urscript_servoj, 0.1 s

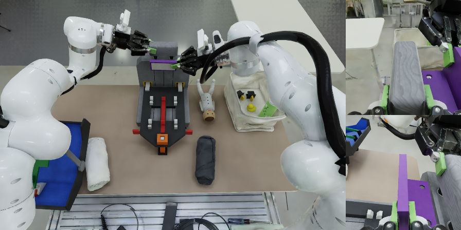R joints 22 16 -7 -95 78 114 -116, 639 -35 307, 8 94 -33, 98 -1 20, 13. L joints -7 38 -2 -62 -75 101 99, 729 52 320, -2 -97 -26, -100 2 0, 41. Camera 0 2 897, 55 -3 -83, -2 -100 3
servoj([0.3820, 0.2746, -0.1300, -1.6630, 1.3638, 1.9942, -2.0266]) # right
rq_move(217) # right
servoj([-0.1200, 0.6694, -0.0373, -1.0890, -1.3052, 1.7669, 1.7233]) # left
rq_move(134) # left

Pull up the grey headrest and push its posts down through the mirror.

rq_move(255) # right
servoj([-0.1200, 0.6707, -0.0373, -1.0868, -1.3047, 1.7661, 1.7233]) # left
rq_move(252) # left
